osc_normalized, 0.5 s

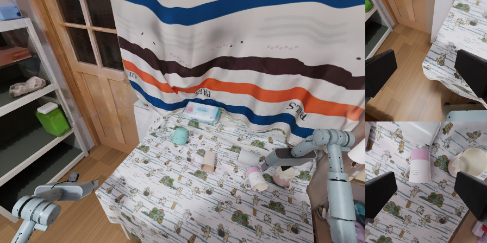R 587 -447 189, 30 1 -95, 2 -100 0, 88. L 544 396 147, 66 -1 -75, -2 -100 -1, 88. Base. Camera 121 -1 851, 77 -4 -64, -3 -100 3

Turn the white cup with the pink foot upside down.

[0.000, 0.000, 0.000, 0.000, 0.000, 0.000, -0.99, 0.000, 0.000, 0.000, 0.000, 0.000, 0.000, -1.00, 0.155, -0.042, 0.042]
